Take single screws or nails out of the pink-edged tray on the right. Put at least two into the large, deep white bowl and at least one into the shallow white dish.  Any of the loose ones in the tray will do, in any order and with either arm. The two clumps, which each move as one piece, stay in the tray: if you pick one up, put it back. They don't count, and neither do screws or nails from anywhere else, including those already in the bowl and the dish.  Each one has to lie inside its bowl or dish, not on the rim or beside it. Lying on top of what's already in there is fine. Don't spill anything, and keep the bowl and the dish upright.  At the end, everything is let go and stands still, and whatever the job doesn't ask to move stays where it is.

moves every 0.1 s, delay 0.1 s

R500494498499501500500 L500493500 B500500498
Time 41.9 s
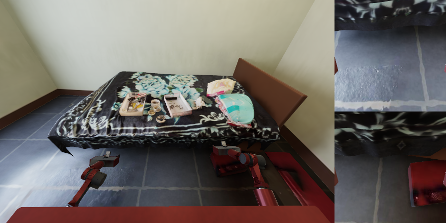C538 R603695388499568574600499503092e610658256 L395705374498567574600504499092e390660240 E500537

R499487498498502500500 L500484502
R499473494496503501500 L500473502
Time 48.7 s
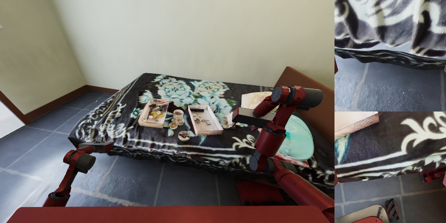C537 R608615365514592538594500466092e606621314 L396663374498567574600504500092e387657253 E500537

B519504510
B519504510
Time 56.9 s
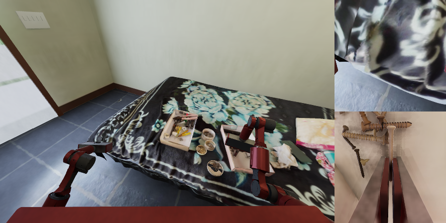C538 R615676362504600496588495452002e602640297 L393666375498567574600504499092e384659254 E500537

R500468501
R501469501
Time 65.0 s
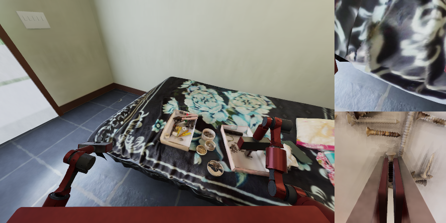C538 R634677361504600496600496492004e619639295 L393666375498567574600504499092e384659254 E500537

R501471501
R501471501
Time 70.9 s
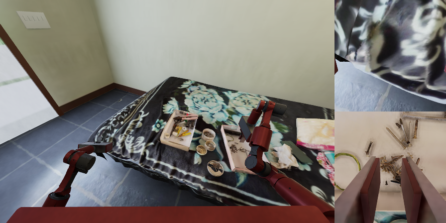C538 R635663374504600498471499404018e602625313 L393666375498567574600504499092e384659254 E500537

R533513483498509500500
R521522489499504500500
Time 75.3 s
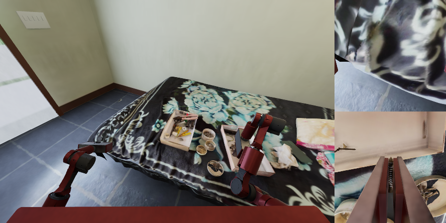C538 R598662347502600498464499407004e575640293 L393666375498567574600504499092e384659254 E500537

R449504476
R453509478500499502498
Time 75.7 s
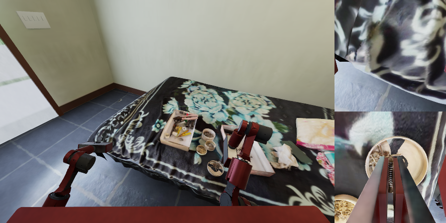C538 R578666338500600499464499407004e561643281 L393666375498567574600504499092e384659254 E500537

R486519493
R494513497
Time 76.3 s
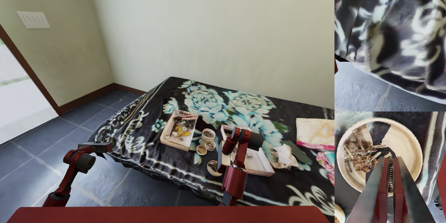C538 R575673336500600499464499407004e558644275 L393666375498567574600504499092e384659254 E500537

hold
R500503500
R499506499
R498513498
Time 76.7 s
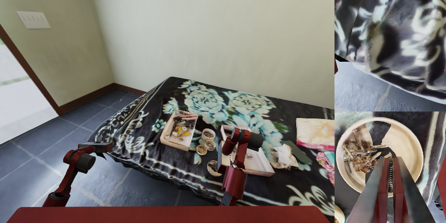C538 R575674336501600499464499407004e558644274 L393666375498567574600504499092e384659254 E500537

R498518498
R498514499
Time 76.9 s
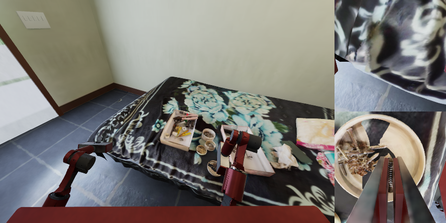C538 R574678335501600499464499407004e558645272 L393666375498567574600504499092e384659254 E500537

R499509499
R500504499501500500514
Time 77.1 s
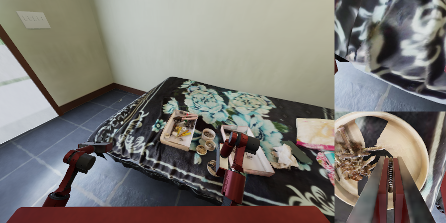C538 R574680335501600499464499407004e557646271 L393666375498567574600504499092e384659254 E500537

R500501500501500500514
hold
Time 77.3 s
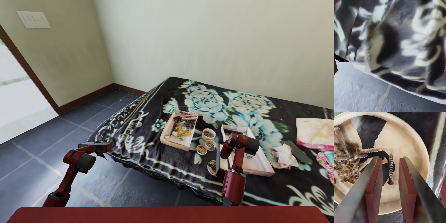C538 R574680335501600500464500407017e557646270 L393666375498567574600504499092e384659254 E500537

hold
hold
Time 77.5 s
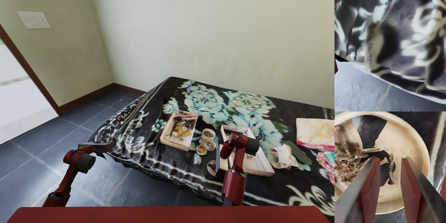C538 R574680335501600500464500407017e557646270 L393666375498567574600504499092e384659254 E500537

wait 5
R500495500
R500490500502500499500
R500478500504500498500
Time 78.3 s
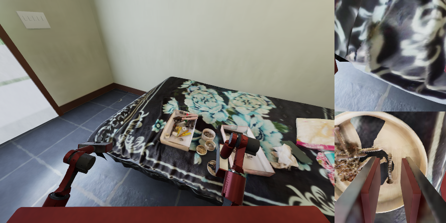C538 R574678335501600501464501407017e557646270 L393666375498567574600504499092e384659254 E500537

R500467499505500497500
R499456498506500497509
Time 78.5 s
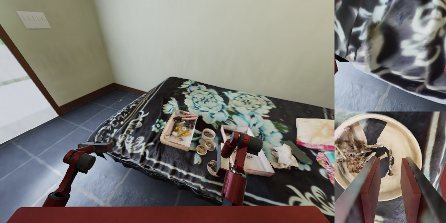C538 R574671335503600505464505407017e556645272 L393666375498567574600504499092e384659254 E500537

R498449497507500497509
R498455498507500496522
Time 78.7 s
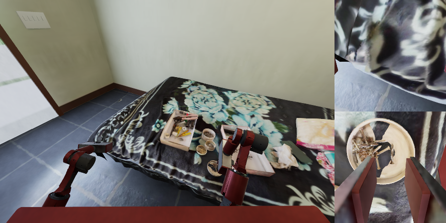C538 R574660334505599510464511407025e556643275 L393666375498567574600504499092e384659254 E500537

R498462498506500496521
R499475498504500498500
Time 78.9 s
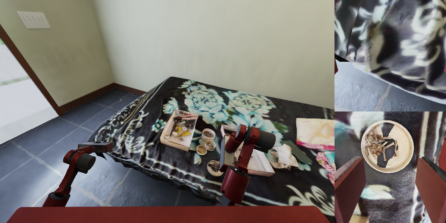C538 R573652333509599514465516408046e555642278 L393666375498567574600504499092e384659254 E500537

R500485499503500499500
R500493500
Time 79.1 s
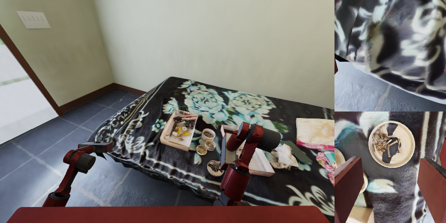C538 R573648333509598517465519408046e555641280 L393666375498567574600504499092e384659254 E500537

Re495498499
hold
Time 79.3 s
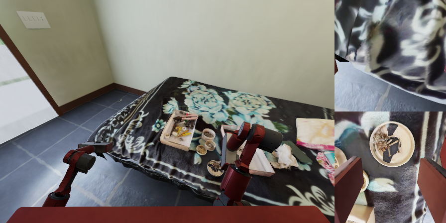C538 R573648333510598517465519408046e555640280 L393666375498567574600504499092e384659254 E500537

hold
hold
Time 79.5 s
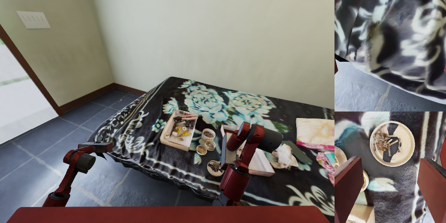C538 R573648333509598517465519408046e554640280 L393666375498567574600504499092e384659254 E500537

hold
hold
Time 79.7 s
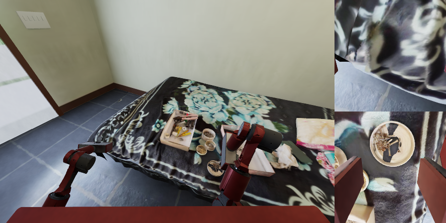C538 R573648333509598517465519408046e554640280 L393666375498567574600504499092e384659254 E500537

hold
hold
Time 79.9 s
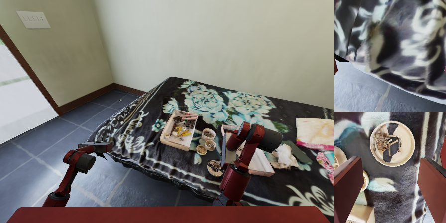C538 R573648333509598517465519408046e554640280 L393666375498567574600504499092e384659254 E500537

hold
hold
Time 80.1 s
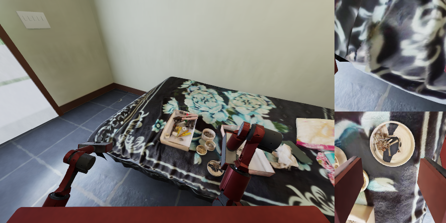C538 R573648333509598517465519408046e554640280 L393666375498567574600504499092e384659254 E500537

hold
hold
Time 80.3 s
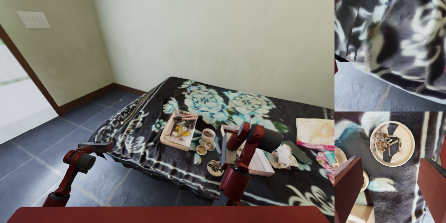C538 R573648333509598517465519408046e554640280 L393666375498567574600504499092e384659254 E500537

hold
hold
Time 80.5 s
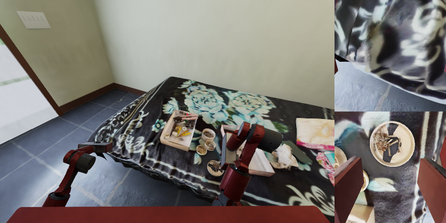C538 R573648333509598517465519408046e554640280 L393666375498567574600504499092e384659254 E500537

hold
hold
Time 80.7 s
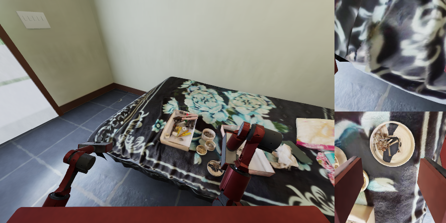C538 R573648333509598517465519408046e554640280 L393666375498567574600504499092e384659254 E500537

done
